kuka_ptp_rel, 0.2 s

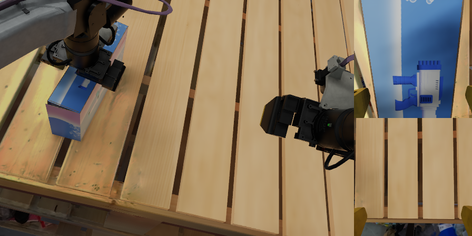R joints -12 78 98 -83 -7 -11, 281 -288 299, 46 3 -89, 2 -100 -2, 94. L joints -23 108 98 -71 -4 -16, 362 104 147, 17 0 -99, -12 -99 -2, 94. Camera 1 -5 709, 49 -15 -86, 16 -95 26

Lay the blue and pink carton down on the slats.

L: PTP_REL {A1 0.03, A2 0.24, A3 -0.37, A4 0.60, A5 0.02, A6 0.07}
